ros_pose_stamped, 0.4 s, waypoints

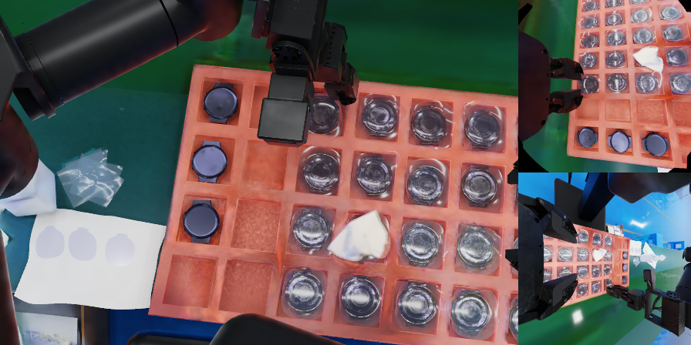R 299 -219 142, 0 63 -77, 100 0 0, 73. L 464 -16 20, -2 -20 -98, 8 98 -20, 23. Camera 149 37 906, 22 2 -98, 10 -100 0
right_pose: {position: {x: 0.2986, y: -0.2190, z: 0.1419}, orientation: {x: -0.667, y: -0.664, z: -0.237, w: 0.239}}
right_gripper: {position: 0.0734}
left_pose: {position: {x: 0.4636, y: -0.0156, z: 0.0201}, orientation: {x: -0.039, y: -0.994, z: 0.102, w: 0.004}}
left_gripper: {position: 0.0228}

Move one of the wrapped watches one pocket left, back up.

right_pose: {position: {x: 0.2988, y: -0.2190, z: 0.1419}, orientation: {x: -0.667, y: -0.665, z: -0.236, w: 0.239}}
right_gripper: {position: 0.0731}
left_pose: {position: {x: 0.4656, y: -0.0168, z: 0.0294}, orientation: {x: -0.040, y: -0.997, z: 0.072, w: 0.004}}
left_gripper: {position: 0.0137}
